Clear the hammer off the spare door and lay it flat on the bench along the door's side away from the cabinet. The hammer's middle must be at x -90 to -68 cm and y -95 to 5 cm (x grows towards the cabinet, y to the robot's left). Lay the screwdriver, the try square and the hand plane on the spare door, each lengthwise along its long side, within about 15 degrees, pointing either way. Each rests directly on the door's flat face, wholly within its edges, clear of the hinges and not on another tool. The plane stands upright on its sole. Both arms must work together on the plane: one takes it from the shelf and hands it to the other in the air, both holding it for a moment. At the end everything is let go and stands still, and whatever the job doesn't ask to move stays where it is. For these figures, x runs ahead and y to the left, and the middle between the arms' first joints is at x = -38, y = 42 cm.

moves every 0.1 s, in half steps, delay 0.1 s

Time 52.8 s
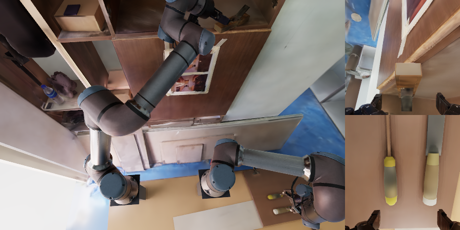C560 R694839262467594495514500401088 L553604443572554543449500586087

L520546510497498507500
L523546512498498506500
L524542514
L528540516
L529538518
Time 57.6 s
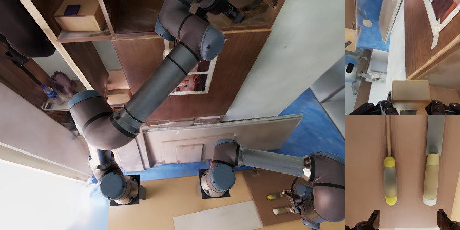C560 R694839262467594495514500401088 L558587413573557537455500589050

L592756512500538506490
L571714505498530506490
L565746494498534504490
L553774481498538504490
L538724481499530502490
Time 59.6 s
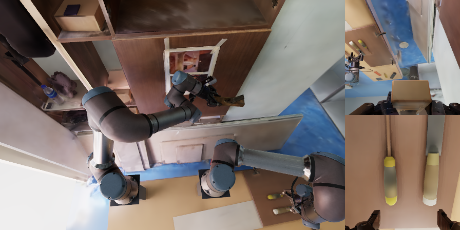C560 R694839262467594495514500401088 L565697391582557492510499599050

L498508499
L498506499
L498504499
hold
hold
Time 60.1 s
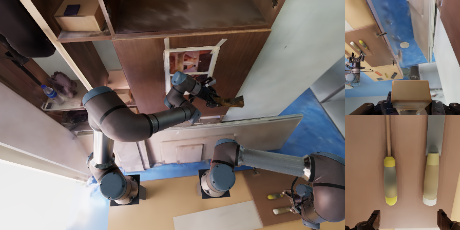C560 R695839262467594495514500401088 L565698391582557491511500599050

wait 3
R505490509
R519462534499502497500
R536420575495502496500
R556366628495504491500
R562312687493506491500
R550338663495506491500
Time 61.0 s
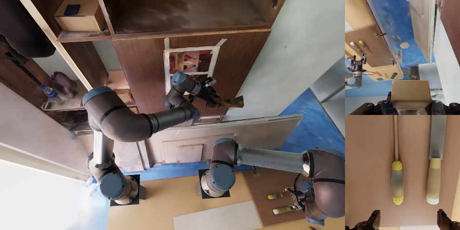C560 R699831269469595494513498401088 L564699391582557491511500599050

R543298707494508489500
R526348659497506492500
R510300714496506490500
R501344667497504492500
R476288728497506490500
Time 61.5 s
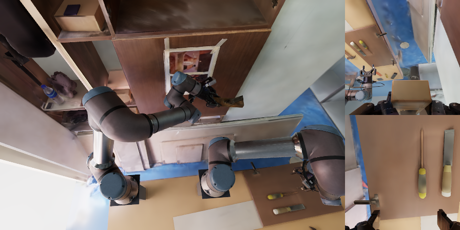C560 R705804297473596493509495401088 L564699391582557491511500599050

R475334678499506491500
R438278738498508488500
R444326685499506491500
R397272739500508489500
R410324684499506491500
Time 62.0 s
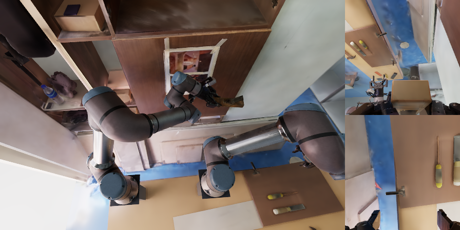C560 R701775327478597492505493400088 L564698391582557491511500599050

R427370637500506494500
R378326673500508494500
R398366633502506496500
R328300685503508493500
R357342645502506494500
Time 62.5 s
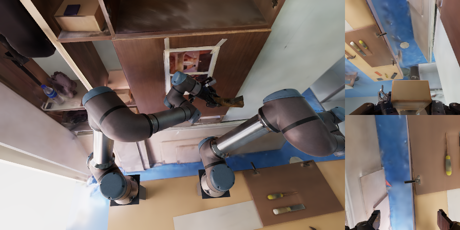C560 R686750353482598493501493400088 L564698391582557491511500599050

R290296672503508493500
R330344625502506494500
R269310637504508495500
R317358599503506497500
R260332601505508498500
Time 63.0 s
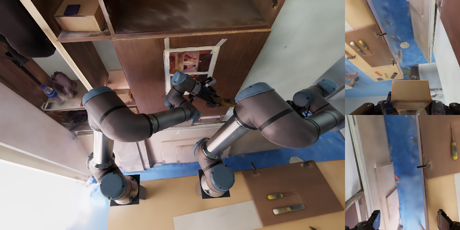C560 R660722376485599495497495400088 L564698391582557491511500599050

R314374571503506497500
R266354565505508498500
R320392544503506499500
R284378533504506500500
R266376519504508500500
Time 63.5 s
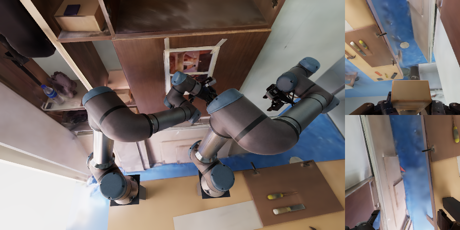C560 R626699388486599498493497400088 L564698391582557491511500599050

R310402511504506500500
R311406499504506500500
R335422491
R365438488
R405458489
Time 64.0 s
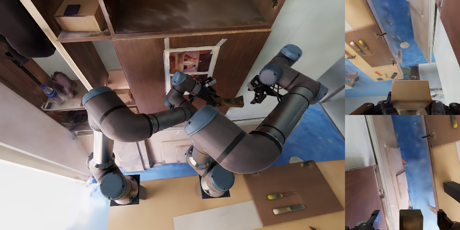C560 R600685389487599501490500400088 L564698391582557491511500599050

R441476491
R469488496
R484496498
R492500499
R496500500
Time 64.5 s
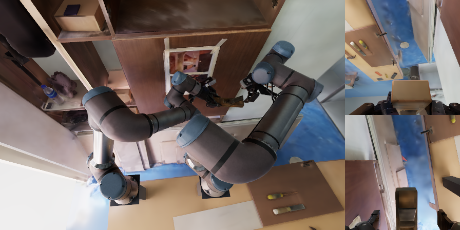C560 R591681388487599501490500401088 L564698391582557491511500599050

hold
hold
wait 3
R491508501
R482516501
R472522504
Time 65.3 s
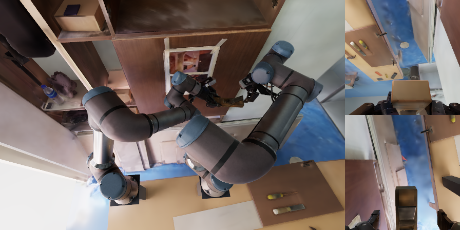C560 R590681388487599501490500401088 L564698391582557491511500599050

R466526504
R466526504500502500500
R466528504
R466530504
R466530504
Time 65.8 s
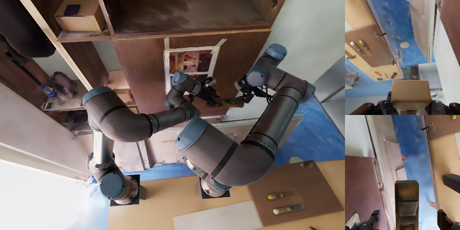C560 R585686389486599501489500401088 L564698391582557491511500599050

R466530504
R466530504
R469528502
R471526503
R473524502
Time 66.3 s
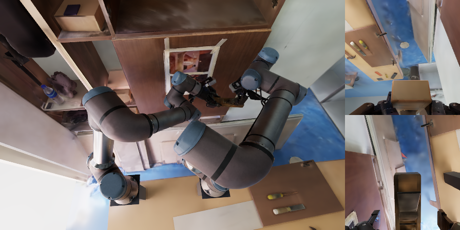C560 R580690389486599501489499401088 L564698391582557491511500599050

R478520502
R482520501
R487520501
R491520501
R493518501
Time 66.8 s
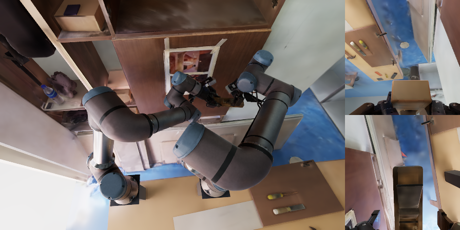C560 R577693389486599501489499401088 L564698391582557491511500599050

R496518500
R496516500
R496516500
R496514500
R497514501
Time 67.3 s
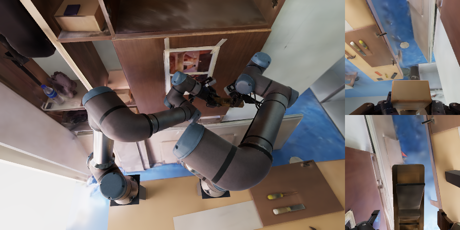C560 R576696389486599501489500401088 L564698391582557491511500599050

R497512501501500503500
R497512501
R497510501
R500510500
R500510500
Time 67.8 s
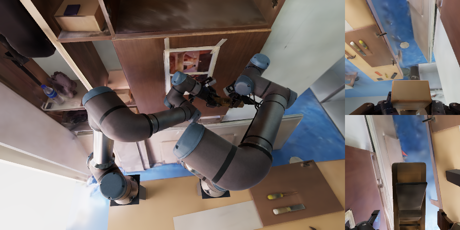C560 R576697390485599502489500401088 L564698391582557491511500599050

R500510500
R500510500
R500510500
R500508500
R500508500
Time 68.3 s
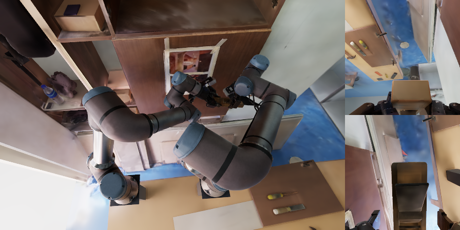C560 R576699390485599502489500401088 L564698391582557491511500599050

R500504500500500500484
R500502500500500500484
R500500500500500500460
R500500500500500500460
R500500500500500500460
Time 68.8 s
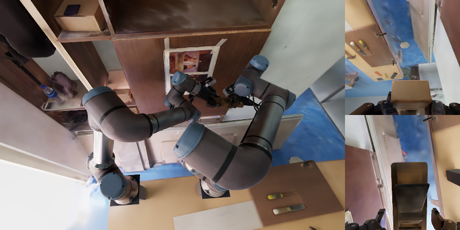C560 R576699390485599502489500401072 L564698391582557491511500599050

R500500500500500500460
R500500500500500500460
R500500500500500500460
R500500500500500500460
R500500500500500500460
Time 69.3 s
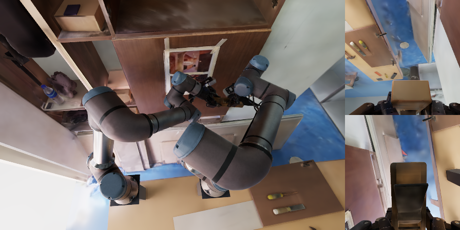C560 R575699389485599501489500401050 L564698391582557492511500599050

hold
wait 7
L500500500500500500524
L500500500500500500524
L500500500500500500524
L500500500500500500524
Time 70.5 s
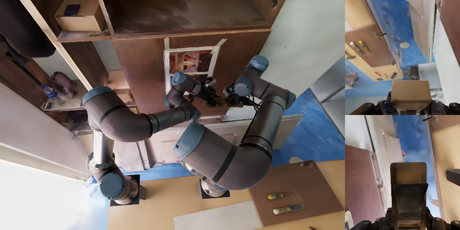C560 R575699389485599501489500401050 L564698391582557492511500599050

L500500500500500500524
L500500500500500500508
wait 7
L480480502
L459460505
L427430509500500500507
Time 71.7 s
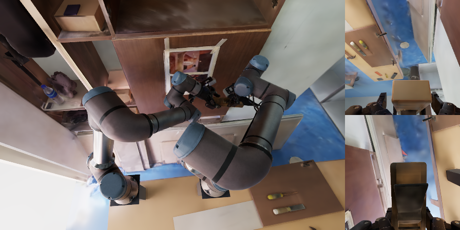C560 R575699389485599502489500401050 L564698391582557491511500599073

L400406511500500500507
L383392513500500500511
L374382513500500500511
L379388511500500500509
L388396511500500500506
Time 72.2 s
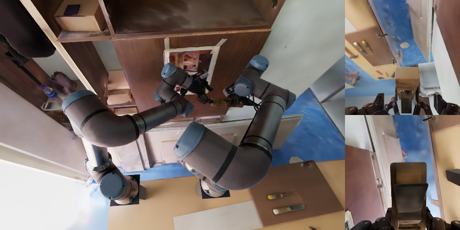C560 R575699389485599502489500401050 L550685392582557491511500599082

L417424507
L446450506
L471470503
L484484502
L493490501
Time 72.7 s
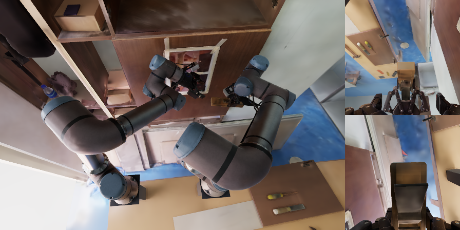C560 R575699389485599502489500401050 L539675393581557491511500599087

L495494502
L497494501
hold
hold
hold
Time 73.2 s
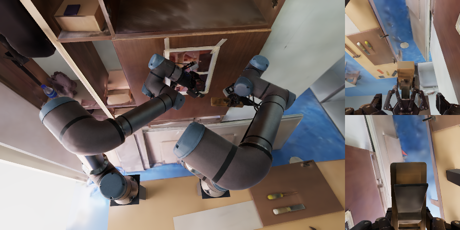C560 R575699389485599502489500401050 L538673394582557491511500599087

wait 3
R509502504
R531510513
R570522529501498498490
R621540543502496496490
R675562554502494496490
R727588558502492496490
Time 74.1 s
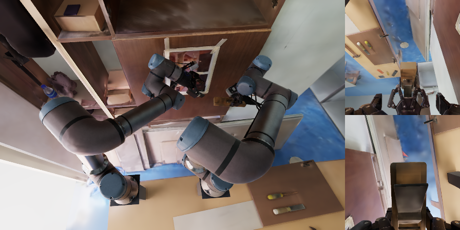C560 R582702392486599501490500401050 L538673394582557491511500599087

R691576545501494498490
R727598536501492498490
R765626522501492498490
R720608512501492498490
R763642490500492496490
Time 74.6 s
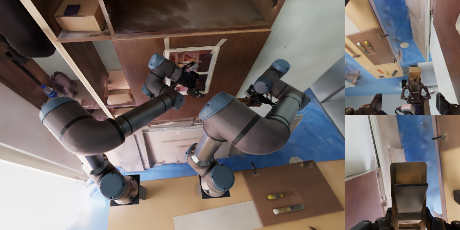C560 R615715399487599501494500400050 L538673394582557491511500599087

R697610487499494497490
R745650461499492497490
R687618466501494498490
R737666432501492498490
R683630443501494498490
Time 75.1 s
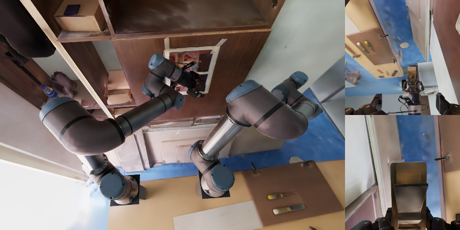C560 R648735397488599500498500400050 L538673394582557491511500599087

R729682403501492498490
R675644420501494498490
R713696375500490500490
R661654397500492500490
R688706350498490499490
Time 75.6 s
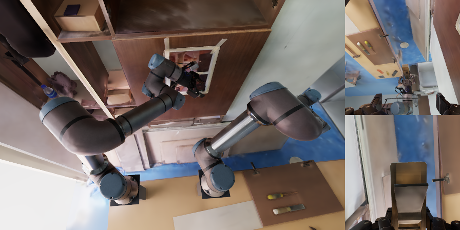C560 R681762383488599500502500400050 L538673394582557491511500599087

R641662380498494499490
R661712332498492499490
R619666367500494500490
R629714321500492500490
R594666359500494500490
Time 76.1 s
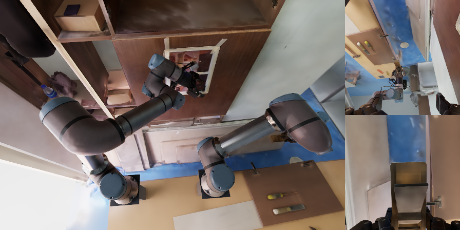C560 R702787364488599499506500400050 L538673394582557491511500599087

R598710317499492502490
R569660357499494502490
R566700322499492502490
R545652363
R539686335500494500490
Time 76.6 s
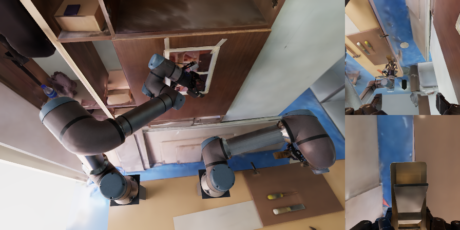C560 R715814341487599498510499401050 L538673394582557491511500599087

R527704317501492503490
R518666350
R505672344501494503490
R494660355
R489646368500496500490
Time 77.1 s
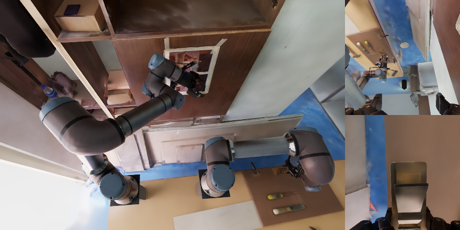C560 R719843315486599498514500401050 L538673394582557491511500599087

R488616396
R490578429
R494546457
R496524477
R499512487
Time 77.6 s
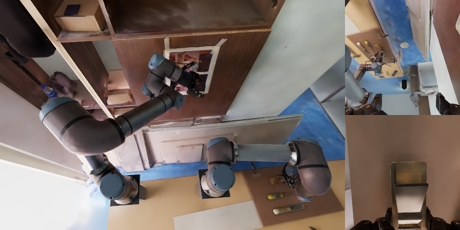C560 R717857303486599498515500401050 L538673394582557491511500599087

R501506492
R502502496
hold
hold
hold
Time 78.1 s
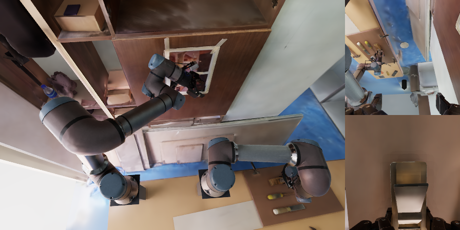C560 R717858302487599498515500401050 L538673394582557491511500599087

hold
R501510503
R501522503499498502490
R501534503
R499542502
R498534504501498503523
R497524503502498501523
R497514503500500500523
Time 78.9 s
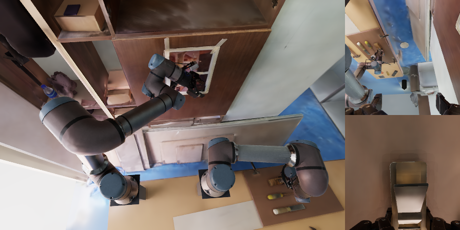C560 R718862302486599497516500401050 L538673394582557491511500599087

R497508503500500500523
R499504502500500500517
hold
hold
hold
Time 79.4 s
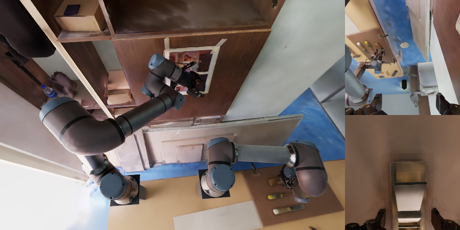C560 R717864302486599498516500401073 L538673394582557491511500599087

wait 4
R500468500
R500436500
R501388498500500500508
R504348500501500498508
R503324499500500500512
R503356499500500500512
R503350499500500500505
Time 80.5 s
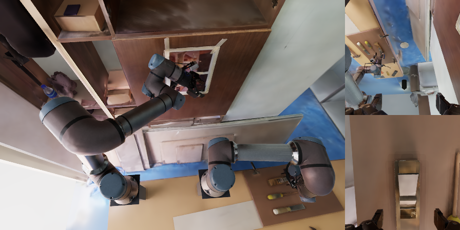C560 R717848302486599498516500401080 L538673394582557491511500599087

R501360498500500500507
R503360499
R501392498
R501424498
R501456498
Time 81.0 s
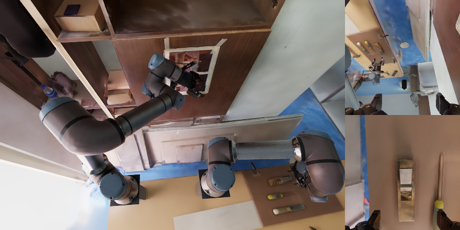C560 R717828302485599498516500401087 L538673394582557491511500599087

R501476498
R503486499
R503492499
R503494499
hold
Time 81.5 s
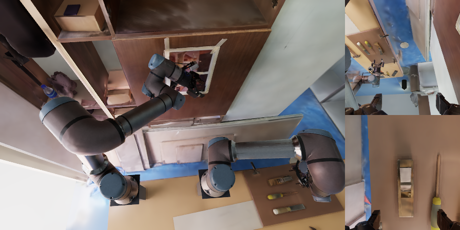C560 R717824302485599498516500401087 L538673394582557491511500599087

hold
hold
hold
hold
hold
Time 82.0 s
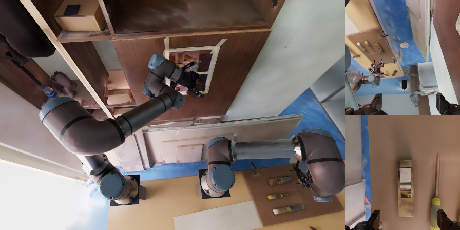C560 R718823302485599498516500401087 L538673394582557491511500599087

hold
hold
hold
hold
hold
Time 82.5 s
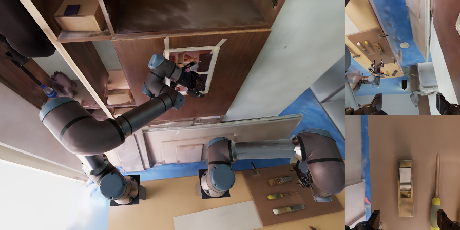C560 R718823302486599498516500401087 L538673394582557491511500599087

hold
hold
hold
hold
